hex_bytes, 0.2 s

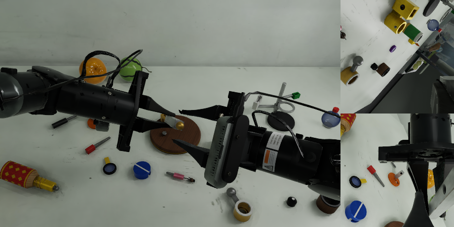R 29 332 330, -83 20 53, 22 -74 63, 43. L -3 376 398, 86 46 20, 24 -73 64, 14. Camera 527, 1 67 74, 100 -1 0

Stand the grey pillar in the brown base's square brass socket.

8038038557FE7FA7FB91C800800800800800800FFF
